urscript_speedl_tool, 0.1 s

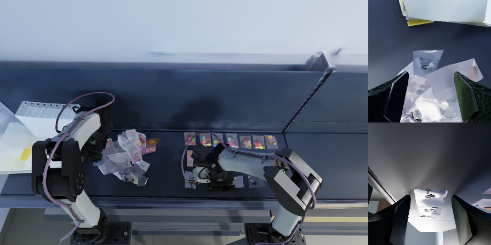R 203 884 277, 22 98 0, -4 1 100, 61. L -337 831 377, -52 85 -7, 1 9 100, 69. Camera 898, 2 85 53, 100 -2 0

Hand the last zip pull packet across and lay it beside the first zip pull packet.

speedl(in_tool([0.000, 0.000, 0.000, 0.00, 0.00, 0.00]), a=5) # right
rq_move(75) # right
speedl(in_tool([0.002, 0.009, -0.004, -0.01, 0.03, -0.04]), a=5) # left
rq_move(51) # left
